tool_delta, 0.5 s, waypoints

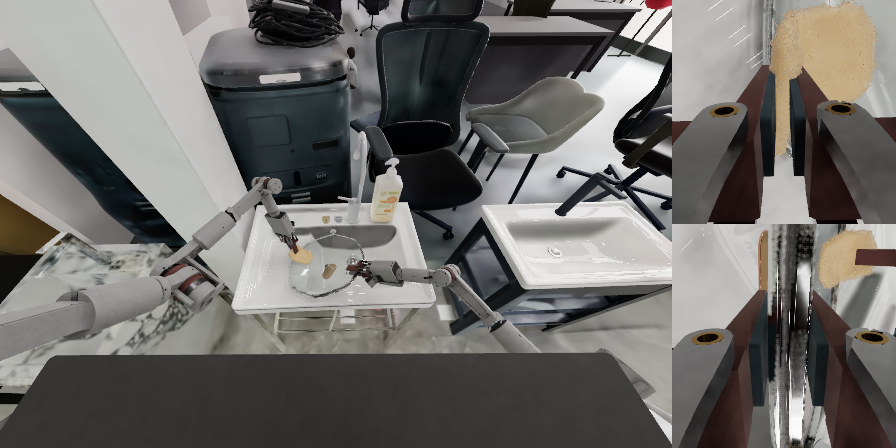R 60 755 384, -71 60 37, -51 -80 32, 13. L -169 800 499, 25 95 -19, 84 -30 -46, 6. Base. Head 0 52. Camera 778, 0 78 62, 100 0 0

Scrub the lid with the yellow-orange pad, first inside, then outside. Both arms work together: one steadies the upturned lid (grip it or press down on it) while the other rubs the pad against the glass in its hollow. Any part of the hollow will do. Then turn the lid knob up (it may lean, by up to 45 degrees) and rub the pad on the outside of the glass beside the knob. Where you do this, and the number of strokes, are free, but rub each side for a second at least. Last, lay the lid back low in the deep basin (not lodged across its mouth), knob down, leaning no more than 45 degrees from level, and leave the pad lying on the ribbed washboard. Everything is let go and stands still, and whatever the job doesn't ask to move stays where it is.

R500499500500500501487 L499501515501499501494 B500500499 E500500
